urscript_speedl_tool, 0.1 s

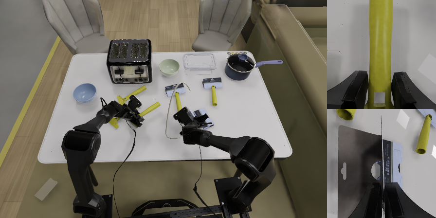R 162 814 447, 27 71 65, 73 -59 35, 1. L -126 863 501, 44 84 31, 60 -2 -80, 23. Camera 906, 0 84 54, 100 0 0

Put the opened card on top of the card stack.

speedl(in_tool([-0.016, 0.049, 0.062, -0.05, -0.08, 0.02]), a=5) # right
rq_move(255) # right
speedl(in_tool([-0.020, 0.002, 0.038, 0.00, 0.00, 0.00]), a=5) # left
rq_move(255) # left
